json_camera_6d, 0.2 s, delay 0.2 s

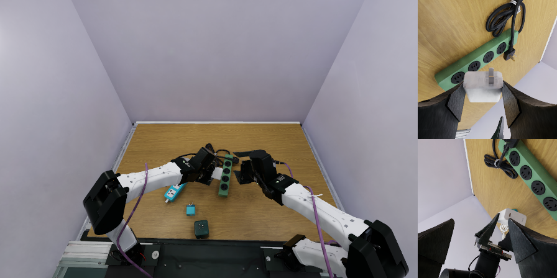R 122 100 768, -20 -24 95, 4 97 25, 83. L 15 153 824, 20 10 97, 28 -96 4, 53. Camera 828, -3 -67 -74
{"right": {"position": [0.122, 0.100, 0.768], "rotation": [0.980, -0.092, 0.178, 0.045, 0.967, 0.251], "gripper": 0.083}, "left": {"position": [0.015, 0.153, 0.824], "rotation": [-0.939, -0.261, 0.224, 0.276, -0.960, 0.041], "gripper": 0.053}}

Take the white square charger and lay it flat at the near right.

{"right": {"position": [0.108, 0.087, 0.770], "rotation": [0.986, -0.069, 0.151, 0.024, 0.959, 0.281], "gripper": 0.083}, "left": {"position": [0.034, 0.092, 0.816], "rotation": [-0.970, -0.113, 0.217, 0.066, -0.975, -0.210], "gripper": 0.040}}
